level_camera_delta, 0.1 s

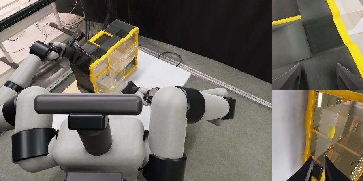R -58 843 657, -57 62 54, -59 -77 25, 15. L -236 678 749, 59 65 49, 63 2 -78, 46. Camera 1004, 0 78 62, 100 0 0

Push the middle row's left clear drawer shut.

R478507512505499506501 L496516496497499501501
